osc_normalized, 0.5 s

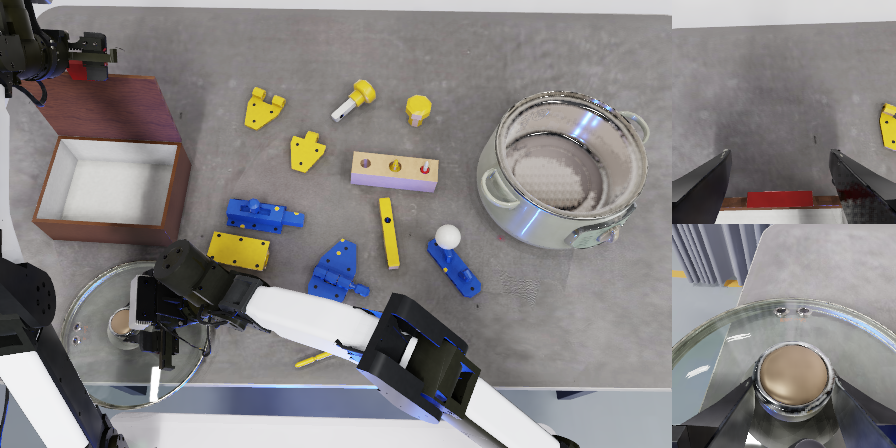R 203 304 59, -12 83 -55, 99 13 -2, 45. L 541 369 258, 66 -3 -75, -5 -100 0, 60. Camera 2 1 882, 41 0 -91, 1 -100 1

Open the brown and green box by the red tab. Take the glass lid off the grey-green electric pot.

[0.000, -0.001, -0.092, 0.002, -0.003, -0.001, 1.00, 0.000, 0.000, 0.000, 0.000, 0.000, 0.000, -0.37]
